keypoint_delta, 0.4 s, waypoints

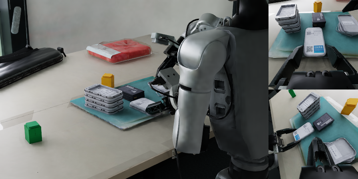R 72 477 1316, -64 68 -36, -23 28 93, 0. L 64 527 1208, -58 49 64, 74 0 67, 60. Camera 550, 0 37 93, 100 0 0

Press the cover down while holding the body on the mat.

R500500500 L498500501493500494507500507
